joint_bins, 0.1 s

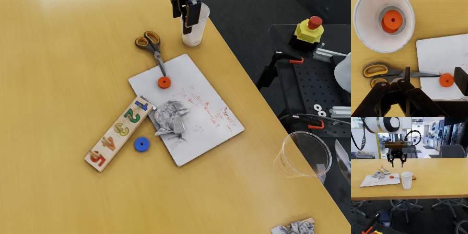R joints -12 6 6 -130 0 136 -30, 526 -48 143, -1 2 -100, -41 91 2, 63. Camera 520 427 544, 3 -45 -89, -100 -4 -1

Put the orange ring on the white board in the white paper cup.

131 136 132 134 125 130 117 181
